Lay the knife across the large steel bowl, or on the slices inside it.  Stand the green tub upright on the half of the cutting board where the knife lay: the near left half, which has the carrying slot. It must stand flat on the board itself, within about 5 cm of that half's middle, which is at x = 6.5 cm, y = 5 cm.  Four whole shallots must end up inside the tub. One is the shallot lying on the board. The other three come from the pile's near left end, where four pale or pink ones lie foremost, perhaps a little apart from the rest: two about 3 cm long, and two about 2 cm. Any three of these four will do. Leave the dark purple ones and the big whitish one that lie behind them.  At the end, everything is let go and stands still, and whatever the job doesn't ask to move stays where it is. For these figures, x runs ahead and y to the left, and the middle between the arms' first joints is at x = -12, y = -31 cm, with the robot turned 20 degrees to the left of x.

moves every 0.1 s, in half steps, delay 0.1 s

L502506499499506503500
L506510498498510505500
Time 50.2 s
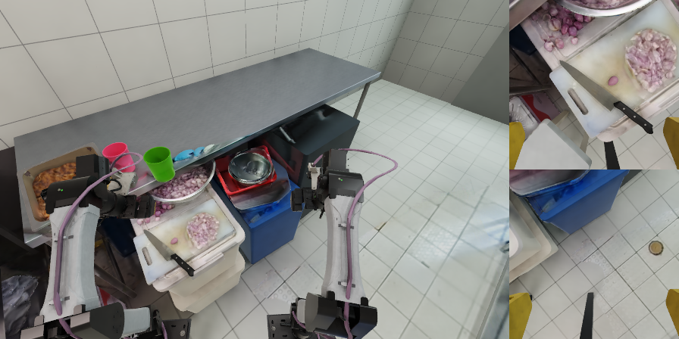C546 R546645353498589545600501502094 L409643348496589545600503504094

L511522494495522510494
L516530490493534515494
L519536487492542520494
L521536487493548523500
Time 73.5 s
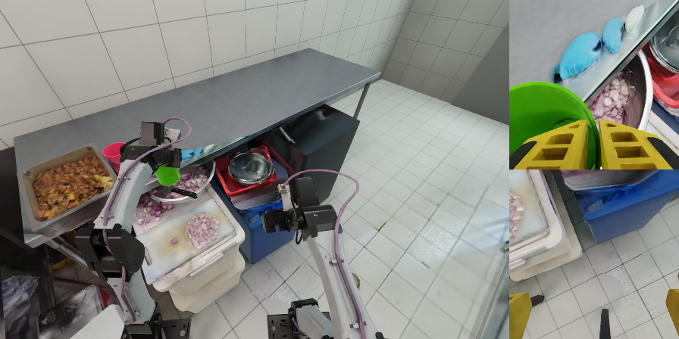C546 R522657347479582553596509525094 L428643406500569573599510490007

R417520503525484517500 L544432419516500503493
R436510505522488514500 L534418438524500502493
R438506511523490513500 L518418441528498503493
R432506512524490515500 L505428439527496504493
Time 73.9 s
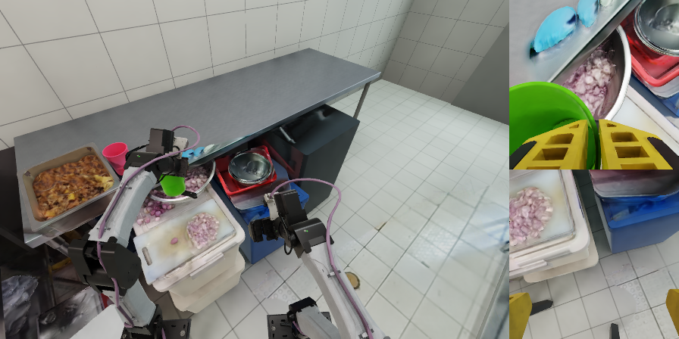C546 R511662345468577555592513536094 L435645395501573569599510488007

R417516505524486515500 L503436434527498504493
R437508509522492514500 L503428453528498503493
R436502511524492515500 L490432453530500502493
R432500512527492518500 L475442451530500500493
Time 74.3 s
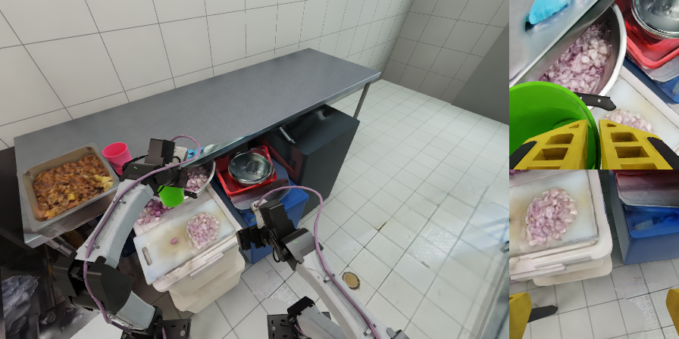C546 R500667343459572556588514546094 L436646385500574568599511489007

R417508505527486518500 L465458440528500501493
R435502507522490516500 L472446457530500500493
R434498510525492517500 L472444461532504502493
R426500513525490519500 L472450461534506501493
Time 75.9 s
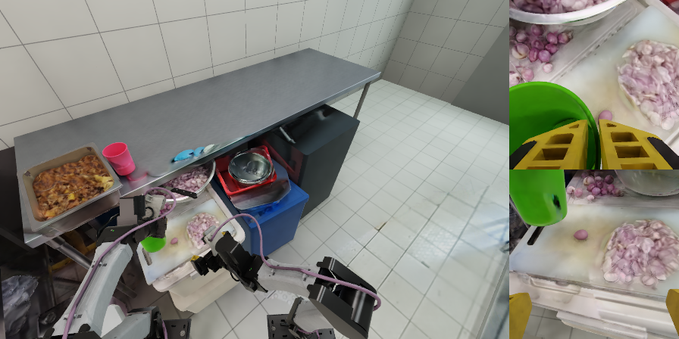C546 R457686337428545552563511577094 L418675357499576565600507494007

R411496499527482524500 L478500522537510509493
R432492498524486519500 L485484524535510509493
R429480509523486524500 L489476531537510510493
R420474519524484528500 L493474536537510510493
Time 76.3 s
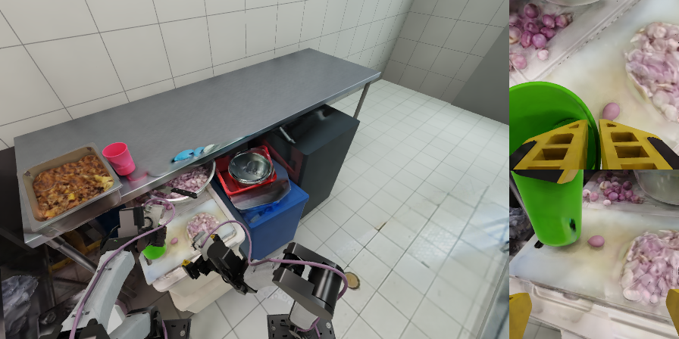C546 R447693337423539550557508582094 L416686355499576565600507494007

R406488522524482526500 L490490533535510509493
R427484514520484523500 L490476533533508510493
R436478516519486523500 L494480525527508510493
R440472516519486523500 L498484518520506508493
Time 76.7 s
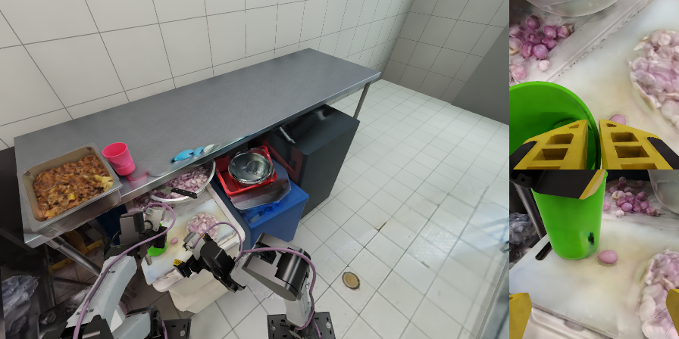C546 R437697340418532547551505586094 L415688357499570571599508493007

R439482521517488519500 L498488513515506507493
R449490517514490516500 L499490509513506506493
R458490514513490513500 L498492507510506505493
R468488511511492513500 L499494504508506506493
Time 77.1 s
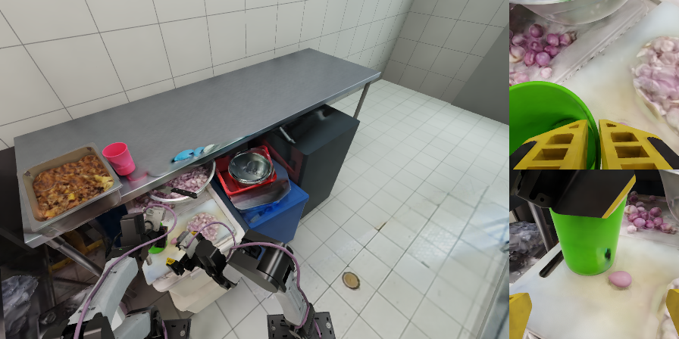C546 R429699342414525544546504589094 L415689358499567574599510493007

R474488511510494511500 L501494502508506504493
R478490510508496510500 L500492500506504504493
R478490510508496510500 L502492499506504504493
R476492510508496510500 L502492499504504505493
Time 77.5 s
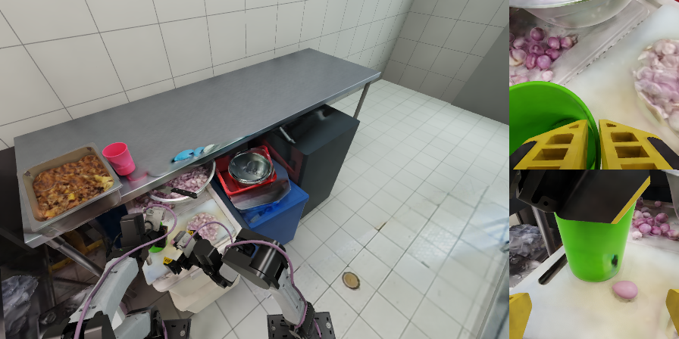C546 R425699343412523542544503590094 L414689359499566575599510493007

R479494512507496508500 L502492499504504505493
R480494511507496508500 L501492497503504503493
R487490506506496506500 L501492497503504503493
R489488504506496506500 L502492499
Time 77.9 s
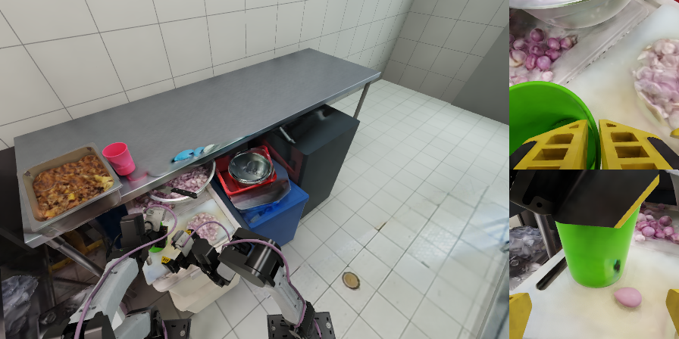C546 R423700344412521542543502590094 L415689359499565576599511492007

R492488503506498506500 L500494500
R493488504504498507500 L499492503
R493490504504498507500 L499492503
R493490504504498507500 L499494503
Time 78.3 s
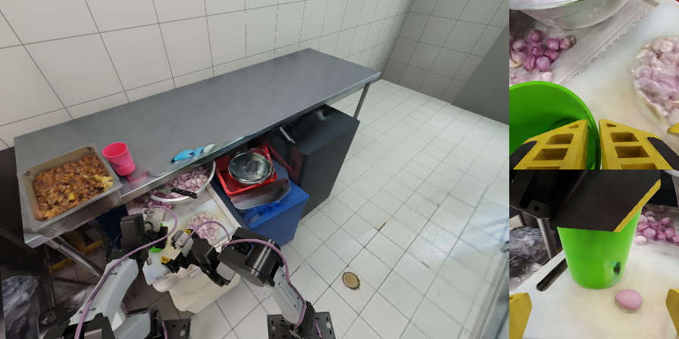C546 R423700344411521541542502591094 L415689359499565576599512490007

R495492504504500505500 L499494503
R496494501 L499494503
R498494501 L499494503
L499494503
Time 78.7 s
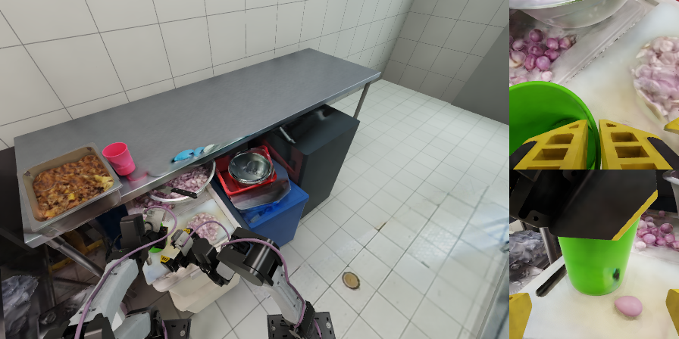C546 R422699345411518541542502591094 L415689358499565576599512490007

L499494504
L499494504
L499494504
L499494504
L499494504
L499494504
L499494504
L499494504
L499494504
L499494503
L499494503
L499494503
L499494503
L499494503
L499494503
L501498504
L501500504
L501502504503500503493
L503504503
L503504503
L499506503
L501506502501498504529
L501506502501500504529
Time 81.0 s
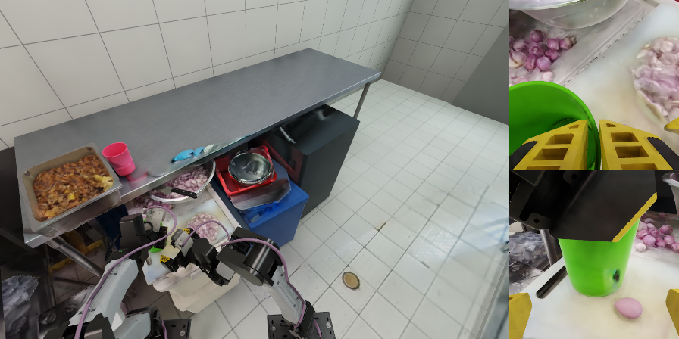C546 R422699345410517541542501591094 L415689358499565576599512491011

L500506500501500504521
L500508500
L501510497
L501512496
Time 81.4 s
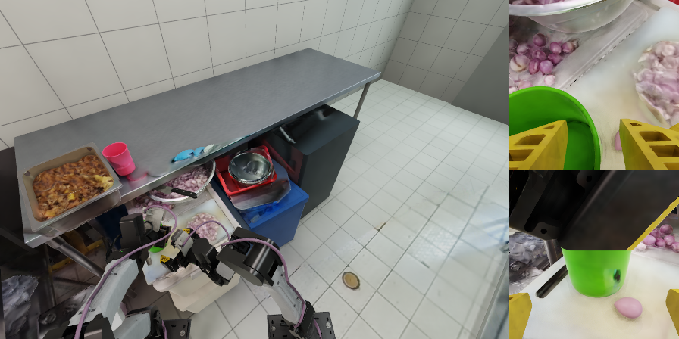C546 R422699345410518541542502591094 L415688359498564577599513491035

L501512496
L501506497
L501494489
L502486480
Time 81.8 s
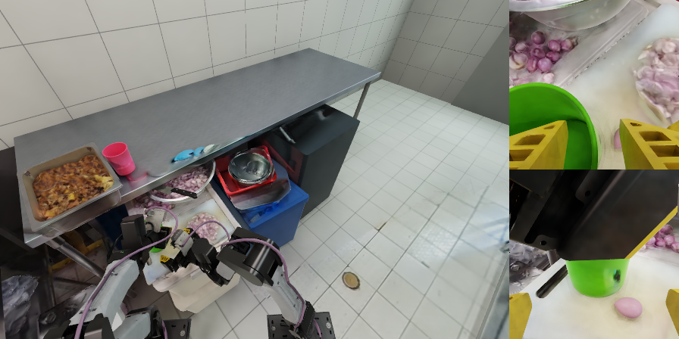C546 R422699345410518541542502591094 L415689359498564577599514491035

L490472459499496498500
L481462443497492497500
L458466438494480494500
L445472443492474488500
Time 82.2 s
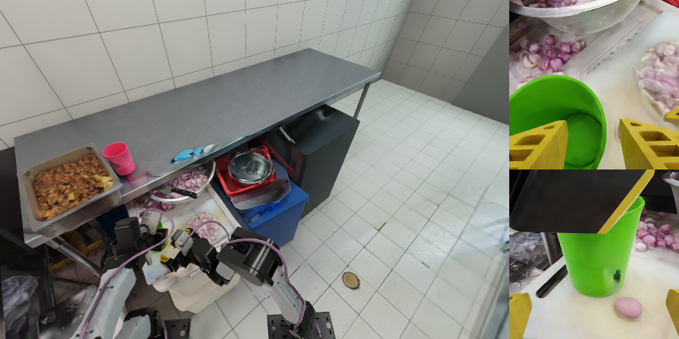C546 R422699345410518541542502591094 L412684354494562579599515496035

L455480460492480488500
L452482466495478485500
L450478471497476484500
L446474472499476485500
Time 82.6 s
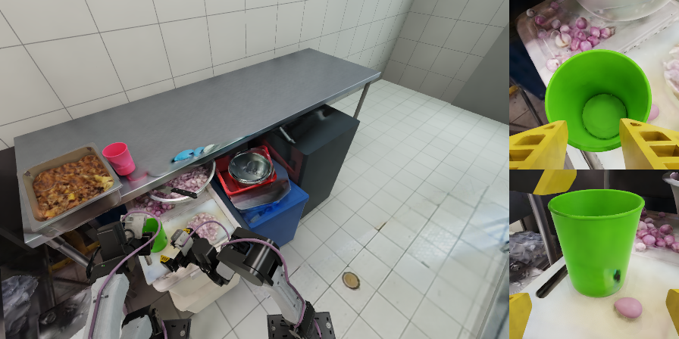C546 R422699345410518541542502591094 L402681347484564575599511511035

L454470478502478487500
L464476483502482487500
L471482484502484487500
L475484488502486487500
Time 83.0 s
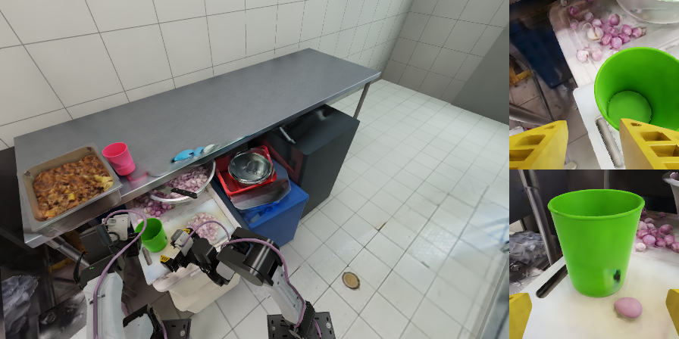C546 R422699345410518541542502591094 L392678344476564573597508525035

L480482490501490489500
L487482494501494491500
L490482497501494491500
L490484495503494490500
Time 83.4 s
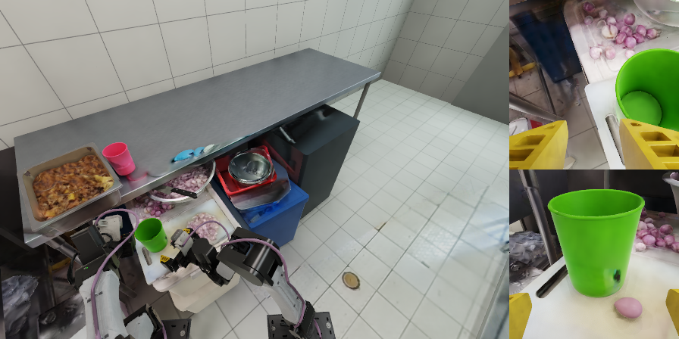C546 R422699345410518541542502591094 L388678342473565571595506531035

L488484496503494490500
L487482494504492492500
L492482496502496493500
L497484499502498493500
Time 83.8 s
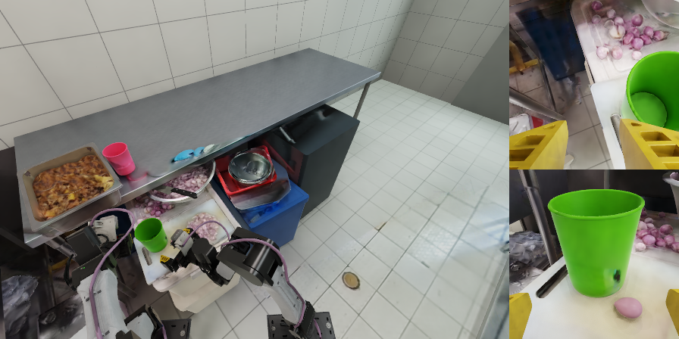C546 R422699345410518541542502591094 L385677341471566570594504535035

L500486500502500493500
L503488501502500495500
L503488501502500495500
L503488501
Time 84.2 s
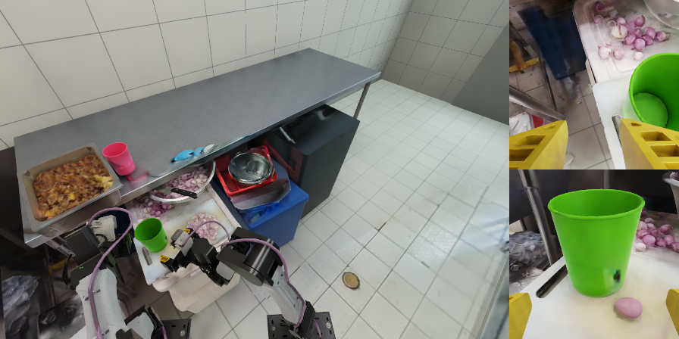C546 R422699345410518541542502591094 L385677341471566569593504536035

L503488501
L502494499
hold
hold
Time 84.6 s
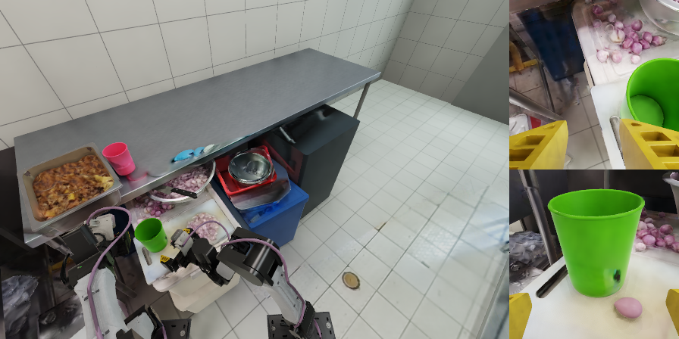C546 R422699345410518541542502591094 L385675341472565570593502536035

hold
hold
hold
R491502505501500504500
R482502508504500505500
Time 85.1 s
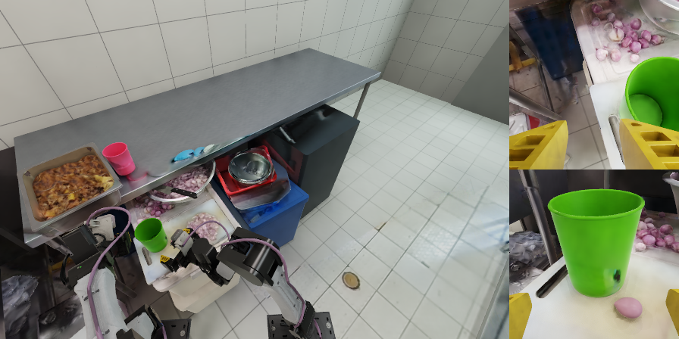C546 R422699345410518541542502591094 L385675341473566570593501536035

R458502521506500513500
R441496531511500520500
R430490537513500525500
R434486535513500525500
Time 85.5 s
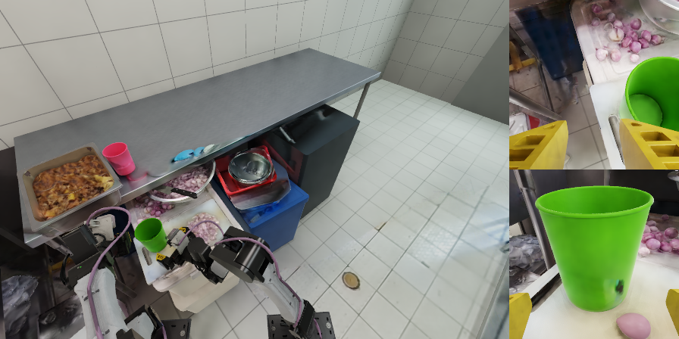C546 R415702349410513541542501591094 L385675341473566570593501536035

R448482526510500522500
R458480519508500518500
R465482514507500514500
R468488511505500513500
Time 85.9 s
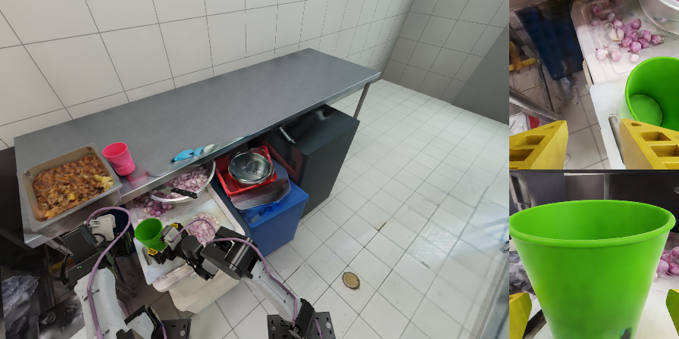C546 R406702354409504542542500591094 L385675341473566570593501536035

R473494507504500511500
R477496506503500509500
R482496502503500508500
R484494501501500508500
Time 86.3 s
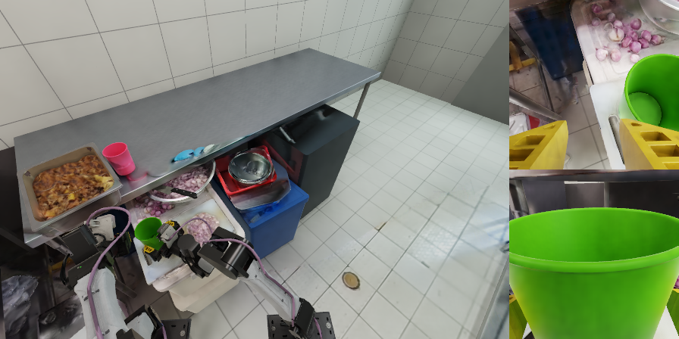C546 R402702356409499542542500591094 L385675341473566570593501536035

R484494501501500508500
R481494500501500508500
R483496499501500508500
R489496498
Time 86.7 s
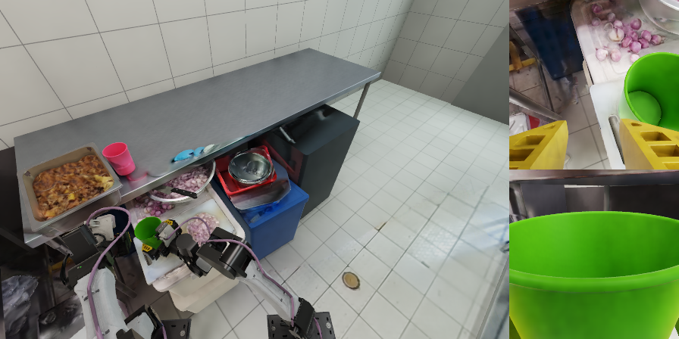C546 R400701357409497542542500591094 L385675341473566570593501536035

R492496494
R496496493
R496496493
R496494493
R496494493
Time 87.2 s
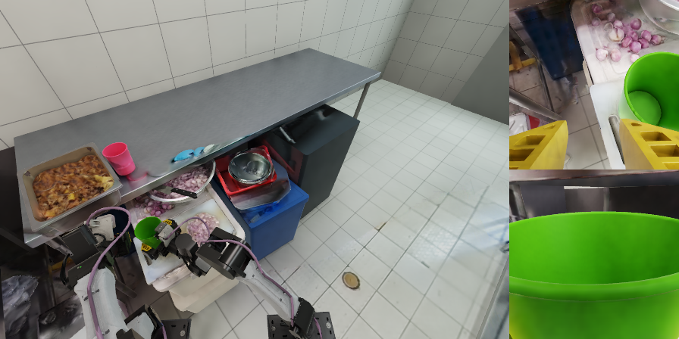C546 R399702358409496542542500591094 L385675341473566570593501536035

R496496493
R497496497
hold
hold
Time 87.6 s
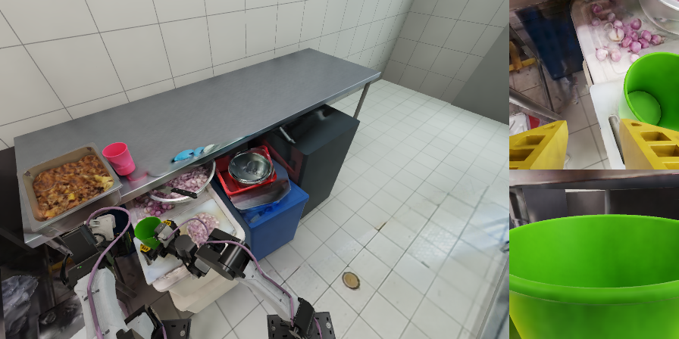C546 R399701357409495542542501591094 L385675341473566570593501536035

hold
hold
hold
R500500500501500497460
R500500500501500497460
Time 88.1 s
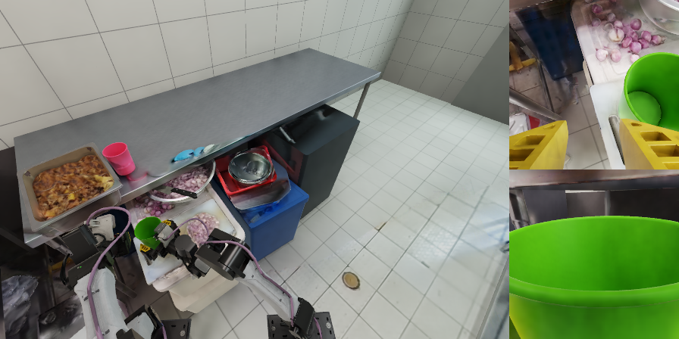C546 R399701357409495542542501591092 L385675341473566570593501536035

R500502500501500497460
R500502500501500497460
R500500500499500498460
hold
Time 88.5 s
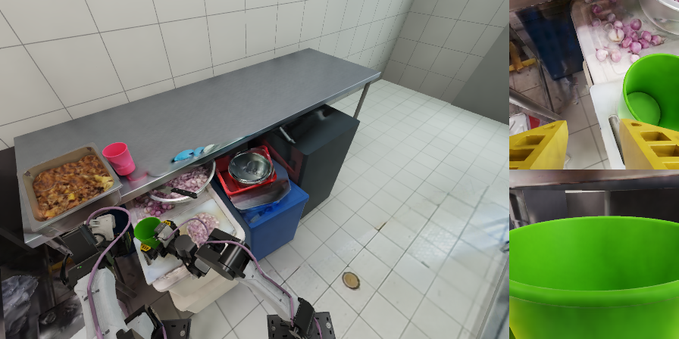C546 R399701357409495542542501591090 L385675341473566570593501536035

hold
R500486500
R500470500
R507442502501498497490
R513414502503498497490
R516404503506498500490
R534394505514496504490
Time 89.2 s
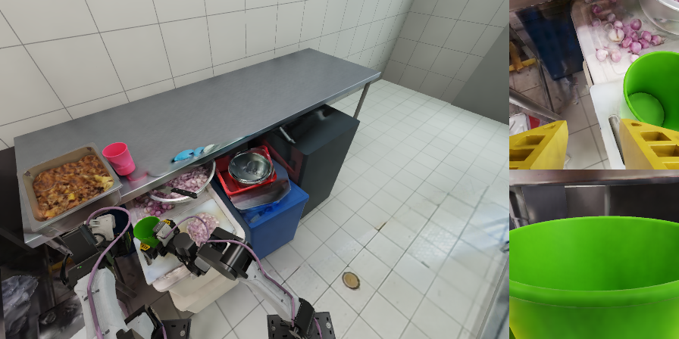C546 R399698357409498542542501591090 L385675341473566570593501536035

R552404510519494500490
R563422512520492497490
R573428515526490495490 L503512508
R577432510532486495490 L505522515502502499500
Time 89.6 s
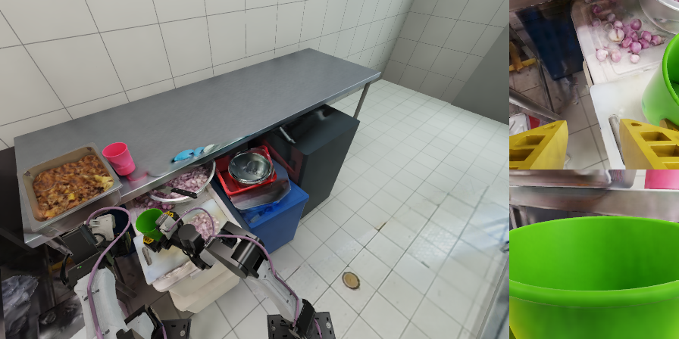C546 R406687359409497541541494591090 L385675341472566570593501536035

R566440501530486496490 L506528517
R556446498535484497490 L512548528502504499500
R549450494537482498490 L514558540504506501500
R545452491539480497490 L514564546507506502500
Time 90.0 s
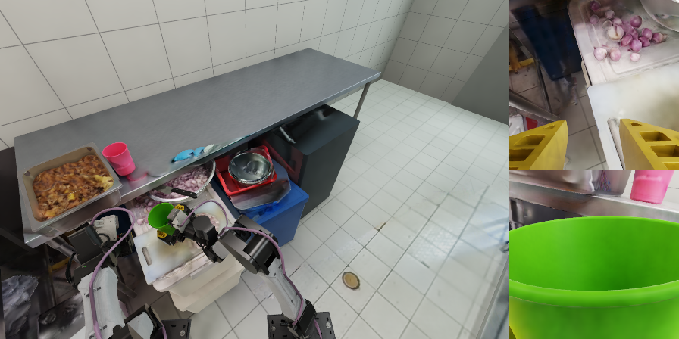C546 R417684363407499537537482591090 L386681344474566571594501534035

R545452489540480499490 L510562549510504503495
R546448493542482500490 L506556555513504506495
R546448493542482500490 L505554559515504507500
R534450488535486503490 L502532548513502508500
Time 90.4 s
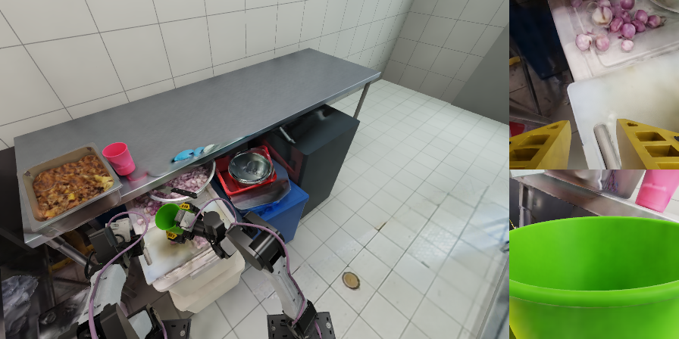C546 R423684363405500530528467590090 L389695350478567571595500530031

R534450488537484502490 L498524556515500507500
R539454489538484500490 L491520566517500507500
R546456493540484499490 L493536572513500506500
R551458495544484498490 L488534576510496505500
